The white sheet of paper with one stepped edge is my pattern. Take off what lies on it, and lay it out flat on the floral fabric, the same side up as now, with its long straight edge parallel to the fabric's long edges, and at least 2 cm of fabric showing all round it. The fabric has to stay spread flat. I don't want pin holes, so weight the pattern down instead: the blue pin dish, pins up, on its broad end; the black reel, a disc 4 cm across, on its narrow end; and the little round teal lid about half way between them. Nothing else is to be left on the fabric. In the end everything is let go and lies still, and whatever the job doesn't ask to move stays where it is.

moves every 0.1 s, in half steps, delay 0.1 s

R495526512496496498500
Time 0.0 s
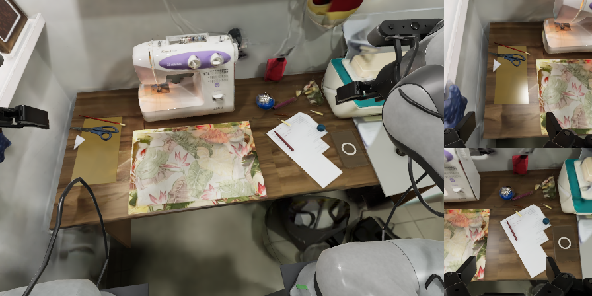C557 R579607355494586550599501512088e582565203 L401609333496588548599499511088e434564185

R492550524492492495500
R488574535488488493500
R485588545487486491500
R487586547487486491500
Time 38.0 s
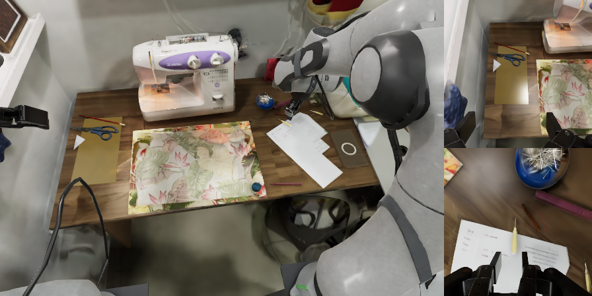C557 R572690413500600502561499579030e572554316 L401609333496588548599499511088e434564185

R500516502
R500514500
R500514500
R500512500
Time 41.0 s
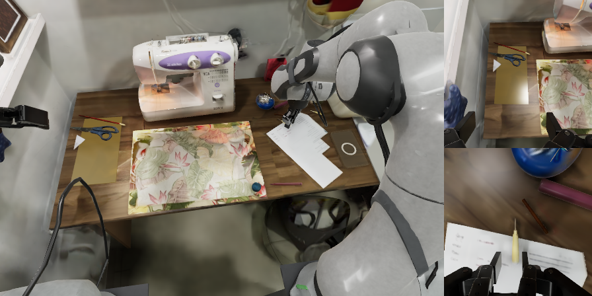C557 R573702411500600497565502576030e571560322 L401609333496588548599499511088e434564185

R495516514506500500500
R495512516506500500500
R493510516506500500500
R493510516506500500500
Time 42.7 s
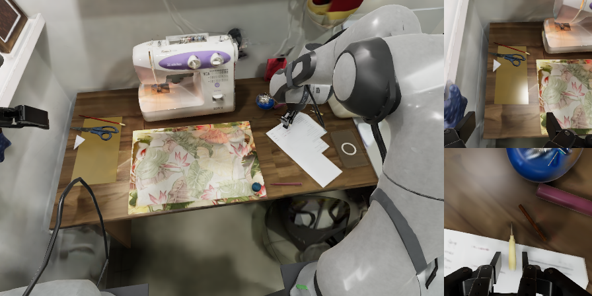C557 R572705413500600499565500576030e571562323 L401609333496588548599499511088e434564185

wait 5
R500498498500500500470
R500498498500500500470
R500498498500500500473
R500498498500500500483
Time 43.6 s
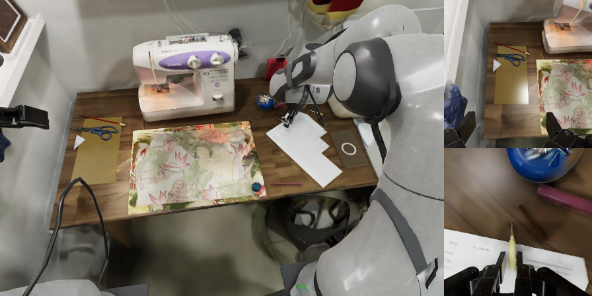C557 R572704413500600500565500576013e571562323 L401609333496588548599499511088e434564185

R500498498500500500491
R500498498500500500491
R500498498500500500491
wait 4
R500486498
R500472498
R500464498
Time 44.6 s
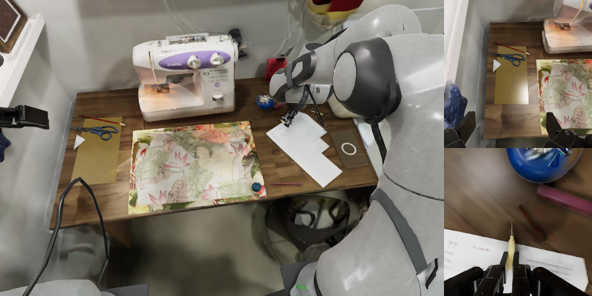C557 R572704413500600500565500576009e571561323 L401609333496588548599499511088e434564185

R500458494
R501468490
R503480486
R503490484
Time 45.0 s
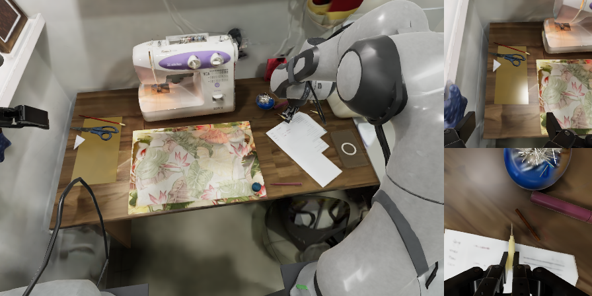C557 R572699415500600502565499576009e571560321 L401609333496588548599499511088e434564185

R503496482
R503498482
R503496484
R503496488
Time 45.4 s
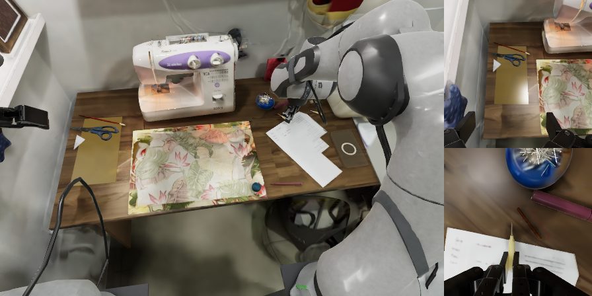C557 R572699413500600501565500576009e571559321 L401609333496588548599499511088e434564185

R505494492
R504496496
R504498498
hold
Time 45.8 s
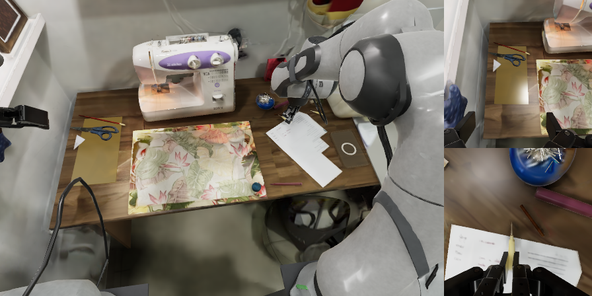C557 R572698413500600500565501576009e571559320 L401609333496588548599499511088e434564185

hold
hold
hold
hold
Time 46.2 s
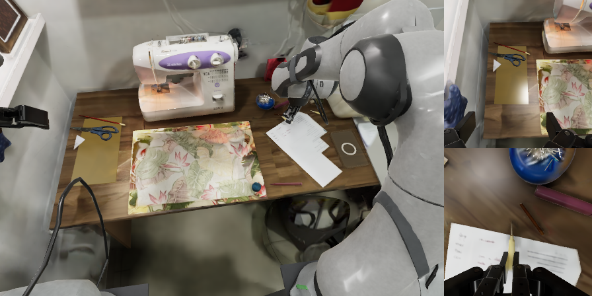C557 R572698412500600499565500576009e571558320 L401609333496588548599499511088e434564185

hold
R513500487500512500491
R528500472500524500491
R545498455500536500491
R554494442502546500491
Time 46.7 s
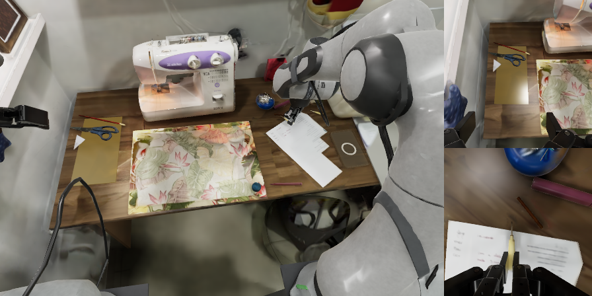C557 R576699409501600498571501570009e572557319 L401609333496588548599499511088e434564185

R556492438504550502491
R556490436506554502491
R554490436508556503491
R554492436508556503491
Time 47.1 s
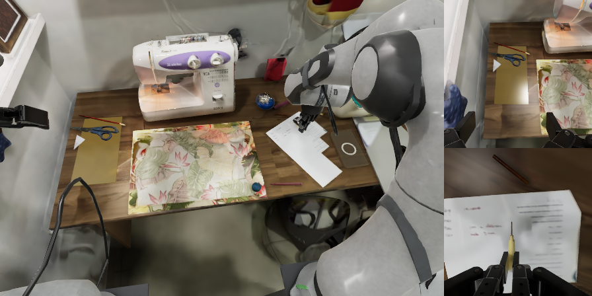C557 R585699400502600496585501552009e573554315 L401609333496588548599499511088e434564185

R554492436508556503491
R554492438508556503491
R554490440508556503491
R556490442508556503491
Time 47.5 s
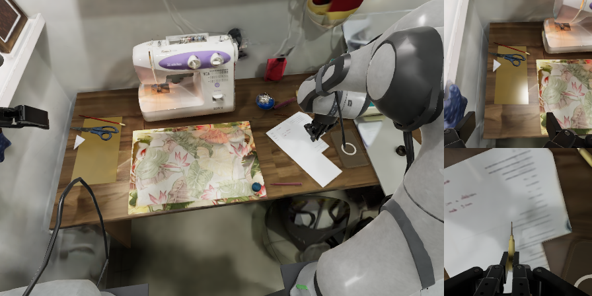C557 R594698390501600496596500527009e575550310 L401609333496588548599499511088e434564185

R556488442510556503491
R558488442510556501491
R558488442508556501491
R558488444508556501491
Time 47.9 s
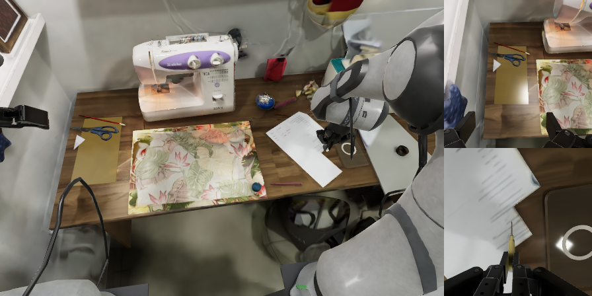C557 R604698379501600496600499499009e578547305 L401609333496588548599499511088e434564185

R560488446508556501491
R560488448510556501491
R562490446510558499491
R562490446510558499491
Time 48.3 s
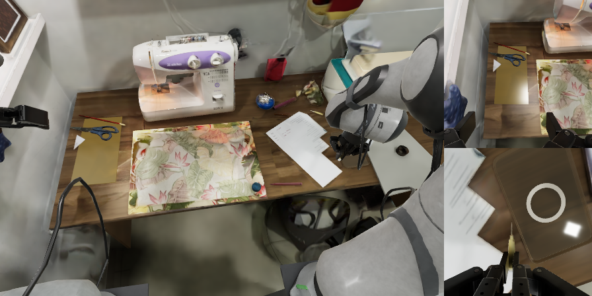C557 R613698369500600496596499471009e580545300 L401609333496588548599499511088e434564185

R562488446508556499491
R559488452508554499491
R546488469508540499491
R540498479508532499491
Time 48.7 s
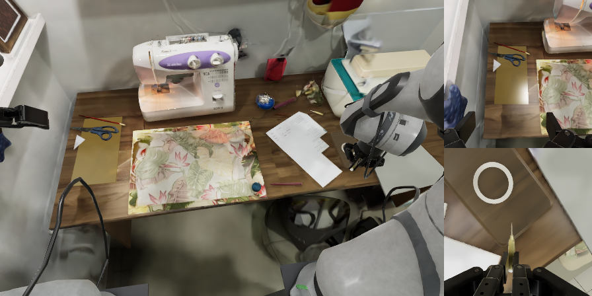C557 R622697359499600496584498446009e583543296 L401609333496588548599499511088e434564185

R533506486508528499491
R533512490508526499491
R533514492508522497491
R528518500506516496491
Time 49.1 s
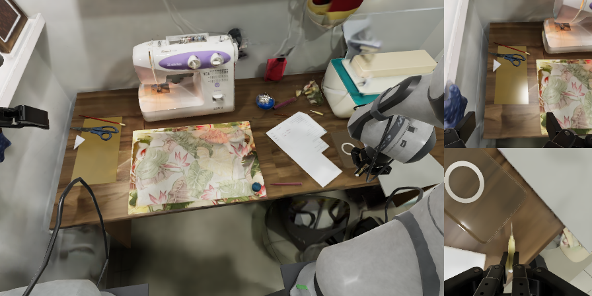C557 R626698353498600497575500434009e584543295 L401609333496588548599499511088e434564185

R524522508506510494491
R519526513504506494491
R517528515504502494491
R517530517504500494491
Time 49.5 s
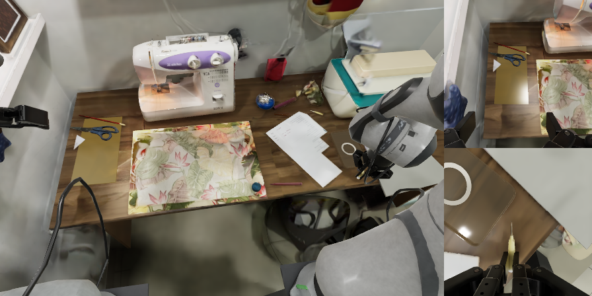C557 R626700352498600498572500431009e585543296 L401609333496588548599499511088e434564185

R519528517504498496491
R521522517504498496491
R523516518504498496491
R523510520504498494491
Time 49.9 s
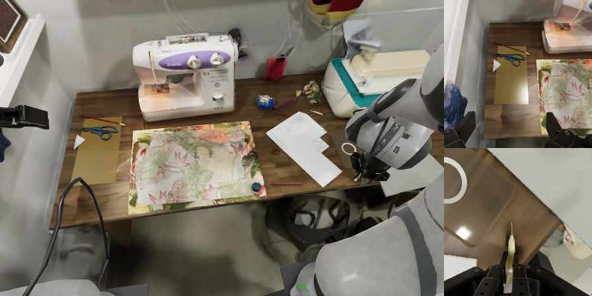C557 R626703352498600497572500430009e585544298 L401609333496588548599499511088e434564185

R522508524506496494491
R522506524506496494491
R521508521504496496491
R519508517
